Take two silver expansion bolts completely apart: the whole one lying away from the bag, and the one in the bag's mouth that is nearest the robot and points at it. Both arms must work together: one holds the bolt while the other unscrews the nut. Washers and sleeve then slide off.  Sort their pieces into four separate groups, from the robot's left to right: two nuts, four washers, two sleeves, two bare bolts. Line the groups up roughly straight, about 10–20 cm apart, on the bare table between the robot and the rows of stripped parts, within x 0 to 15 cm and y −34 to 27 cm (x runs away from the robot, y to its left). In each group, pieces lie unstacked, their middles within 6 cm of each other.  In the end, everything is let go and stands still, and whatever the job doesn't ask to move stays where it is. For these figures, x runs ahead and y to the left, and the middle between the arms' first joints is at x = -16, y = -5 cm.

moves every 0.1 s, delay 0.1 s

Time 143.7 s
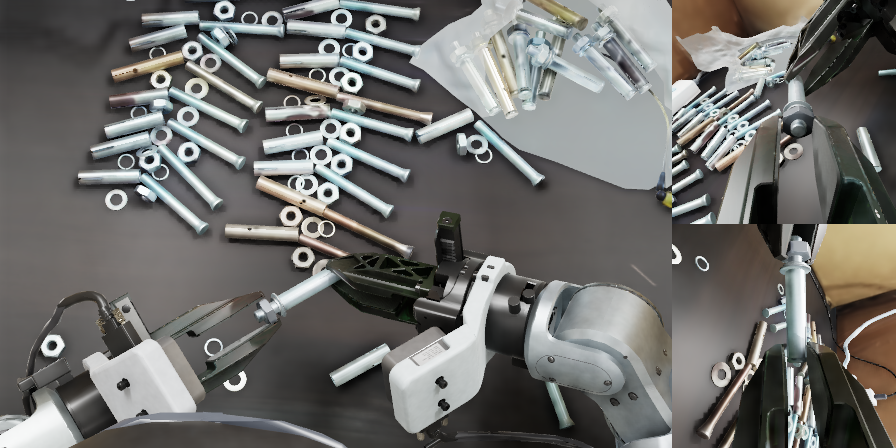C572 R500671300412534532487417554010e549652243 L491668293582516555552518417015e431652228

L500499499442490463490
L499499498442490463490
L499499499441489463490
L499499499461493475490
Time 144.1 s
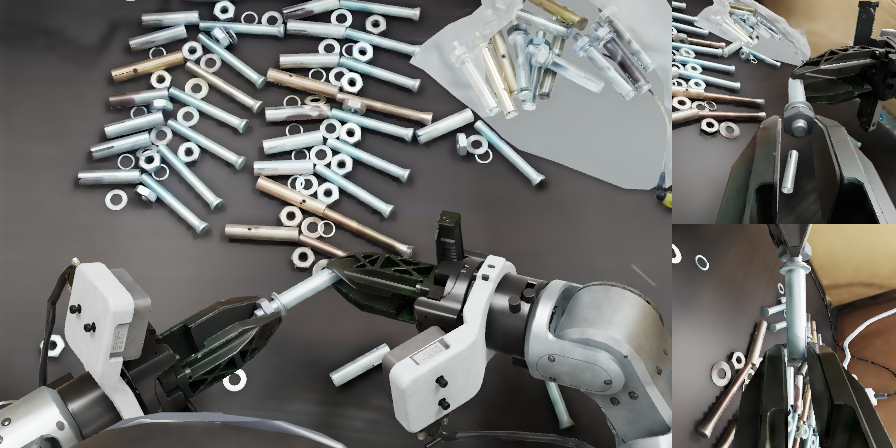C572 R500671300412535532487417554010e549652243 L491668293582517555553441439015e432653227

L499499498481497487490e497498502
L499499499496499497490e495497501
hold
hold
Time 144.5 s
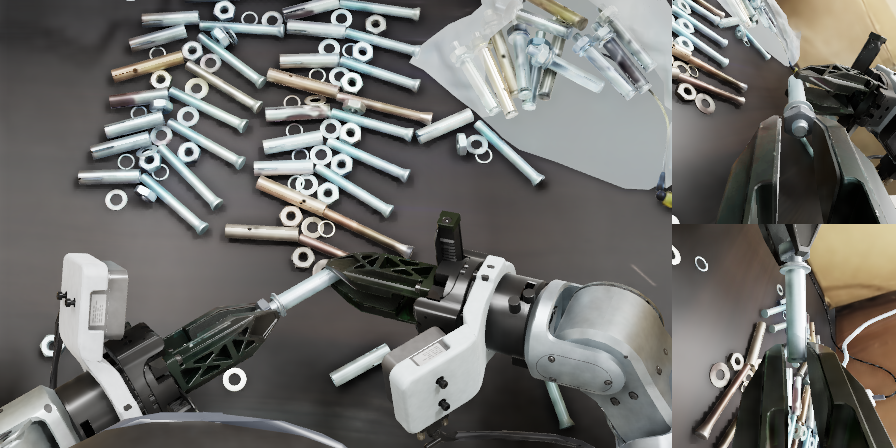C572 R500671300412534532487416553010e549652243 L491668292582517554544420458015e433653227

L501500501504501502521
L503500502509502506521
L502502501529506518509
R495499495501497500491 L501502501545508529500
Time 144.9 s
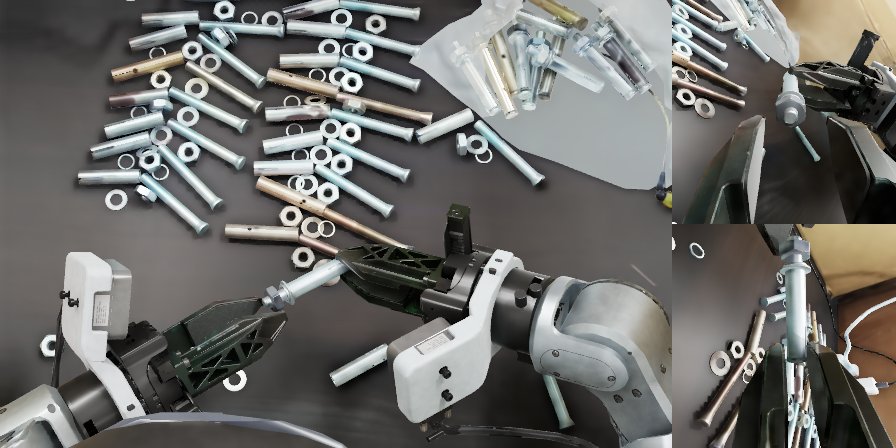C572 R502671302413536535488418555010e549652243 L492668293582516554546425452033e432653228

R496499496501497500491 L500501500557511536500
R497499497 L501499500560512538500
R497500497 L501500499560512538500
L501501498559512539500
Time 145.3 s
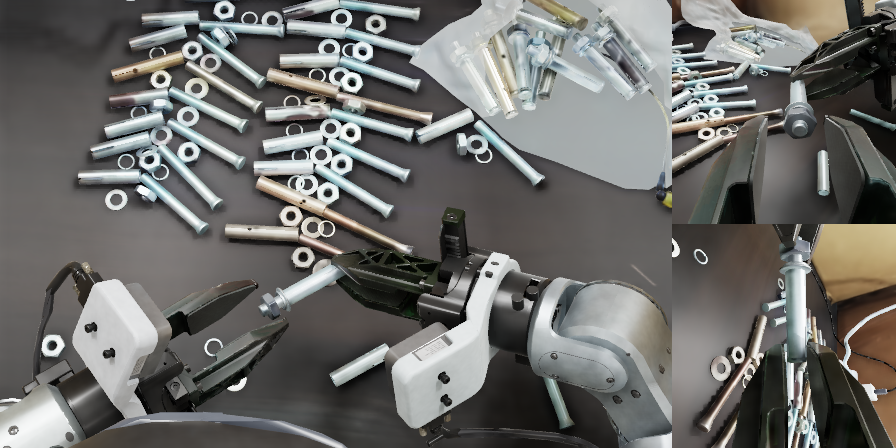C572 R501671301413535533487417554010e549652243 L491668293582516555557488419029e431652228

L502500498560513538500
L502500499560513538500
L502501498559513538500
L502502497558512538500
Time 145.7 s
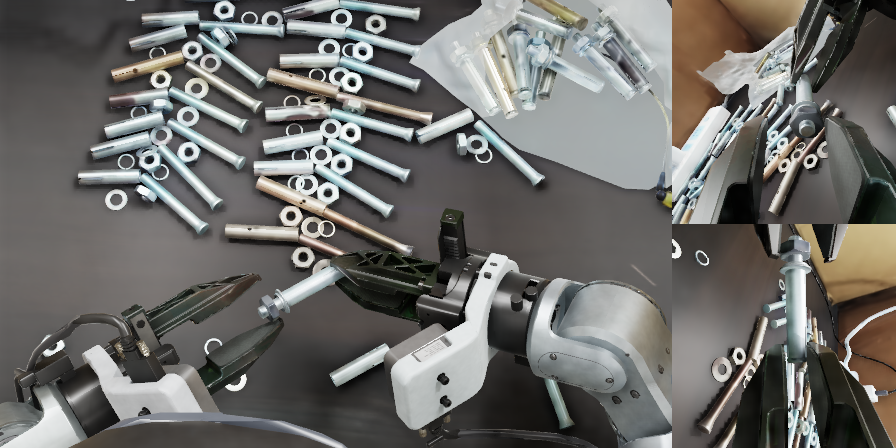C572 R501671300412535533487417554010e549652243 L491668294582516555533565432029e429651230

L501502497559512538500
L500501499559512538500
L500500499560513538500
L500499501560512538500
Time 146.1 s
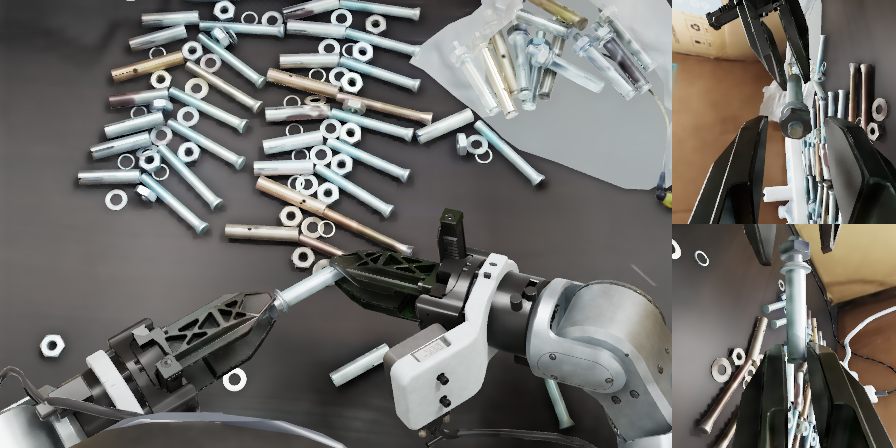C572 R501671300412535533487417554010e549652243 L491668293582516555488599489029e428650232

L500499501547509530491
L502498499534507522491
L501498499513503508483
L501499499499501499487
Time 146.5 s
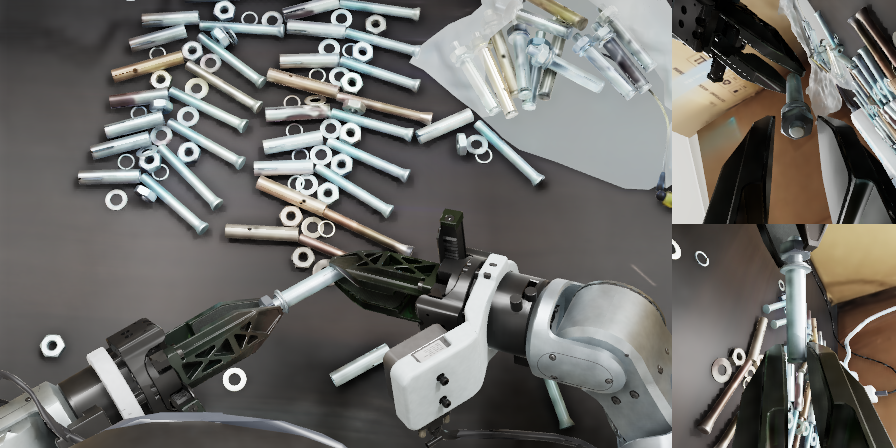C572 R501671300412535533487417554010e549652243 L491668293582517555458582538019e427649232

L499500498487499491493
L497500497482498488494
L497500497467495479494
L498500498454492471494
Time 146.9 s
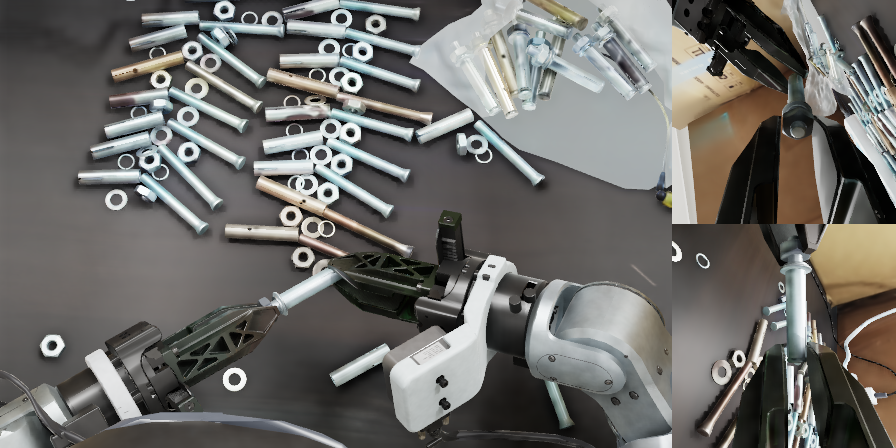C572 R501671300412535532487417554010e549652243 L491668293582516554466590525015e426649232

R502500502 L499500499444490465490
R502500502 L500500500442489463490
R502499502 L500499499442489462490
R501499501 L500499499442488462490
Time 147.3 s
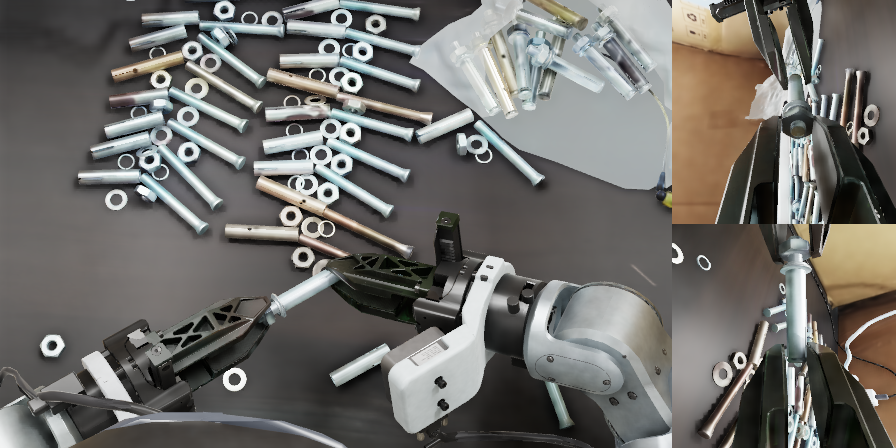C572 R500671300412535532486417554010e549652243 L491668293582517554505593464015e427649231

L500499499441489462490
R501499501 L500499500441489462490
R501500501 L500499499441489462490
L500499499442488462490
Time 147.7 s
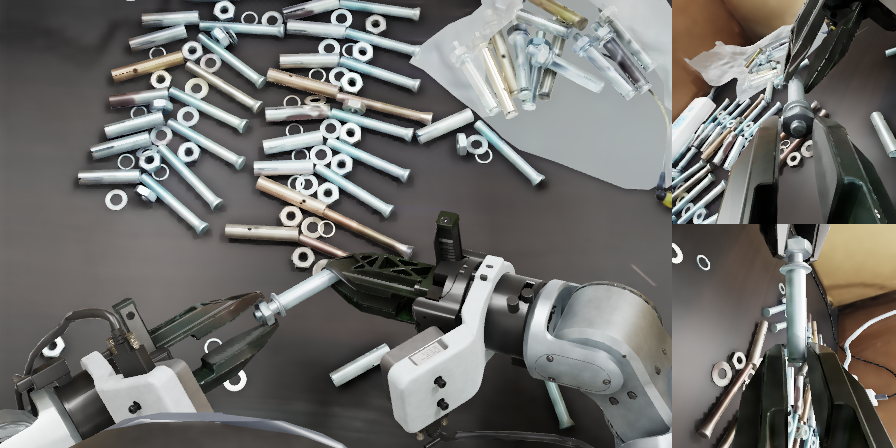C572 R500671300412535532486417554010e549652243 L491668293582517554545538419015e429651229

L501498499442489463490
L501498500442489463490e500501501
L500499499442490463490
L500498499442489463490
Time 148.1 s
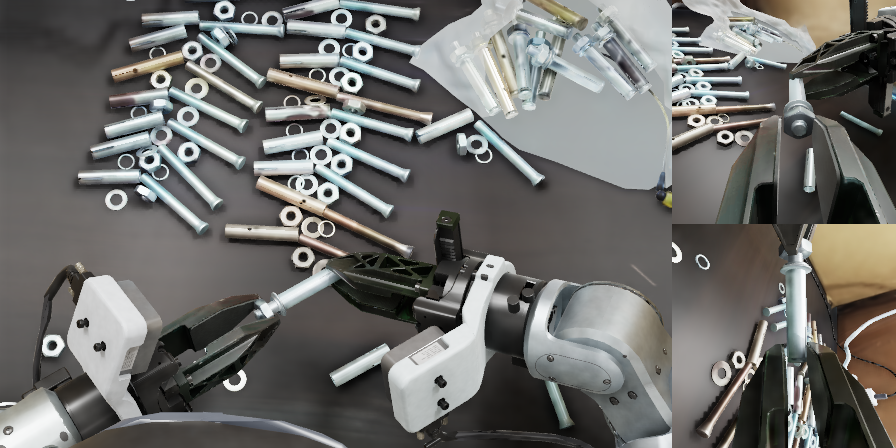C572 R500671300412535532486417554010e549652243 L491668293582517555556458429015e430652227

L500498499462493475490
L500499499481497488490
L500500500495500497490
hold
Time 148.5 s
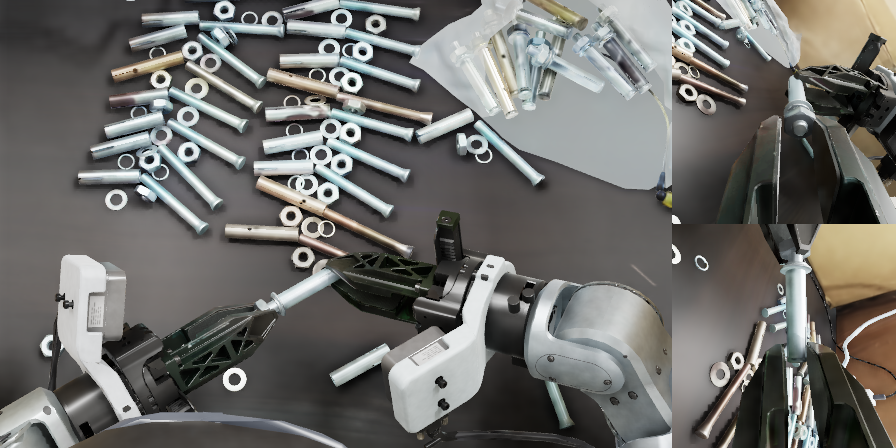C572 R500671300412535532487417553010e549652243 L491668292582517555544420458015e431652228

L501500501505501503521
L502501502510502506521
L502501502530506519509
R497499497 L502501502545509529500
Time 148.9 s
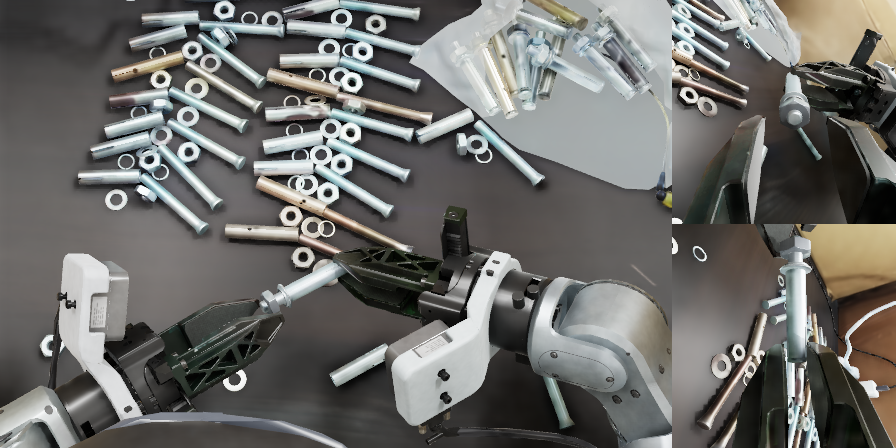C572 R502671301413536534488417555010e549652243 L491668293582516554546425452033e431652228

R497499497 L501500501557511536500
R498499498 L501500500559511538500
R498500499 L501500499560512538500
L501501498560512538500
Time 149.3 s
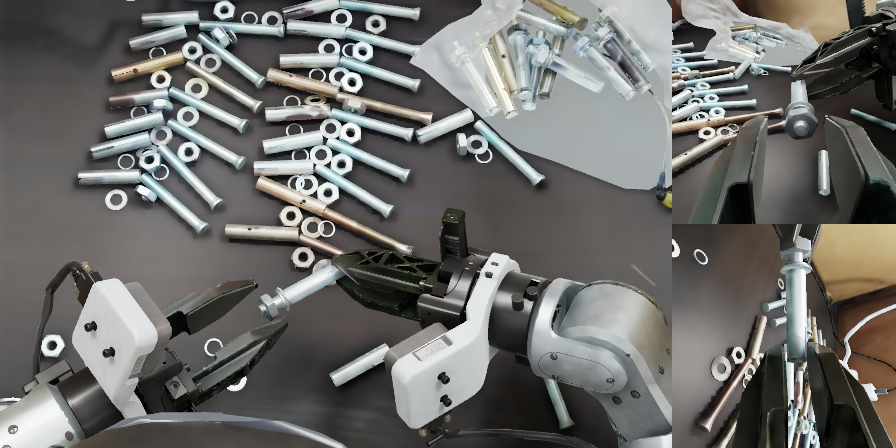C572 R501671301413535533487417554010e549652243 L491668294582516555557488419029e430652228

L501500498560513538500
L502500498560512538500
L502501498559512538500
L502501497559513538500
